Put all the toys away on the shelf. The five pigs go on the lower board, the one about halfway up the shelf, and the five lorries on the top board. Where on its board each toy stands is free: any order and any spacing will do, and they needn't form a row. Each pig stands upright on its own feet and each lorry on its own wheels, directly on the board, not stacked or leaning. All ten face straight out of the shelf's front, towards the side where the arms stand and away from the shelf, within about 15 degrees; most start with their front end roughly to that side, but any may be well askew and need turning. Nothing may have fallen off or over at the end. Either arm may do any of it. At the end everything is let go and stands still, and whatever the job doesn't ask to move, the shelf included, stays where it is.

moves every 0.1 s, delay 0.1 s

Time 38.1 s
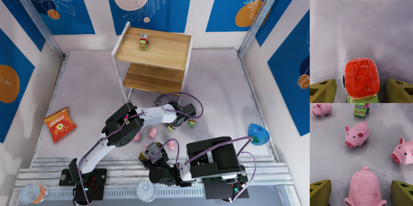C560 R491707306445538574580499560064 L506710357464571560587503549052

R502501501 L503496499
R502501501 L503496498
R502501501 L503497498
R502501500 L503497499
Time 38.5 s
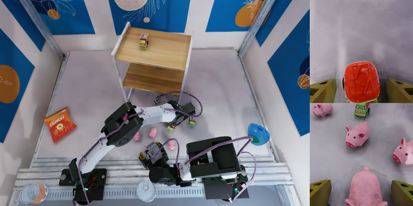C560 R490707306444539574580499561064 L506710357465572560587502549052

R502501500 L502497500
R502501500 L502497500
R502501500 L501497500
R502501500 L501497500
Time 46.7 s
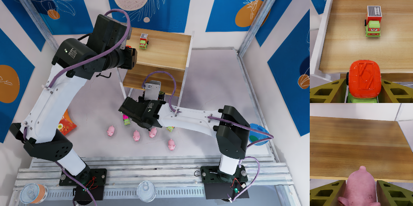C560 R502659357521537591598496479031 L476611363518565574598498478030

R503499521499494504500 L497519522496494505500
R503502525499495504500 L498521523496495505500
R503504528499495504500 L500521526497496505500
R503505529499496504500 L499522522496497505500
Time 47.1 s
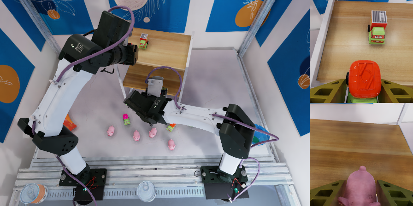C560 R504659363520537591598495481031 L477612368516566574598498481030

R502507530499495504500 L500519520497498504500
R501508531500495504500 L501516518498498503500
R500512531499495503500 L503515517
R499514530499495502500 L504515518
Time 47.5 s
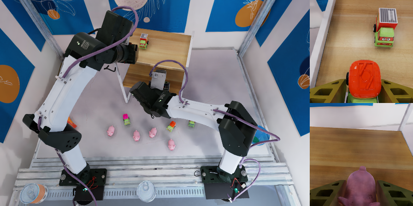C560 R507659371519537591598497480031 L476615371513567573599499483030

R498515527499495501500 L504515518
R496513524499494502500 L504514517
R495509517499494502500 L504513515
R495508516499495503500 L504513514
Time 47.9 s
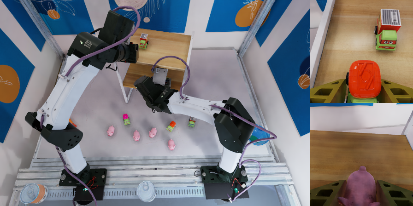C560 R509662378520538591598497480031 L476617373512567573599499484030

R495508515499495502500 L504513514
R495508516500496503500 L503513514
R496506517500496503500 L503514514
R495504517501496504500 L504515514
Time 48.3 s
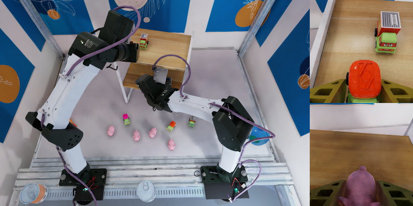C560 R510663380519539590598495481031 L477617374513567573599499484030

R495503517501496504500 L504515514
R494501515501496504500 L504514513
R493500512501495504500 L504514512
R492499510501495504500 L503514511
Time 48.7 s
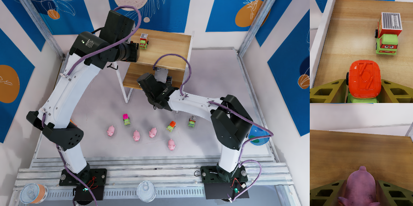C560 R511665382520539590598495481031 L477617375513567573599499484030

R492498510501496504500 L504514511498501502500
R492499509501496504500 L503514511498501503500
R493498509501496504500 L503513510498500502500
R494499508501497504500 L502510506
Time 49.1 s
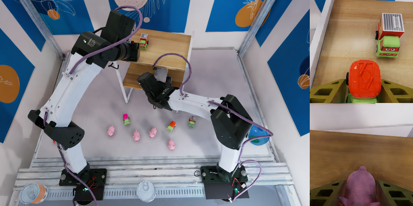C560 R510665383518539590598496482031 L477619377512567573599500484030

R495499506501498503500 L501504502
R496499503
R497499502
R499498501
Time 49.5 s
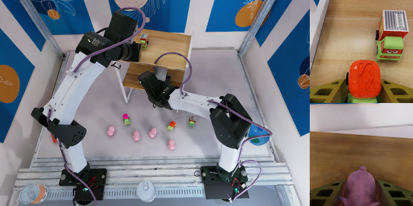C560 R509665385515539591599498484031 L478620378512568572599500484030

hold
hold
hold
hold
hold
